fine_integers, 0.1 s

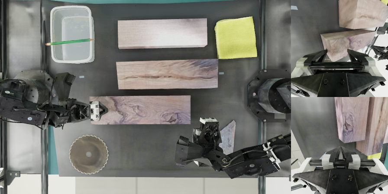R -120 -145 119, 27 21 -94, 96 -8 26, 0. L -49 199 105, 2 -54 -84, 2 -84 54, 78. Camera 0 13 857, -1 2 -100, 0 -100 -2
-12039,-14525,11916,22158,21094,5415,0,-4941,19853,10504,25666,312,165,7800

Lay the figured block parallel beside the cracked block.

-12291,-14306,12613,22325,21223,5615,0,-4943,20049,10406,25696,306,146,7746
